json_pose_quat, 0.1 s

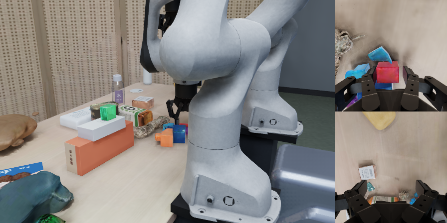R 377 -298 300, 0 0 -100, -100 6 0, 85. L 213 -70 32, -1 0 -100, -96 -28 1, 46. Camera -192 812 424, 45 -83 -33, -88 -48 0
{"right": {"position": [0.377, -0.298, 0.300], "rotation": [0.001, 0.686, -0.728, -0.002], "gripper": 0.085}, "left": {"position": [0.213, -0.070, 0.032], "rotation": [0.001, 0.801, -0.599, -0.002], "gripper": 0.046}}

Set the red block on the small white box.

{"right": {"position": [0.377, -0.297, 0.301]}, "left": {"position": [0.216, -0.077, 0.034], "rotation": [-0.002, 0.800, -0.600, 0.000], "gripper": 0.042}}
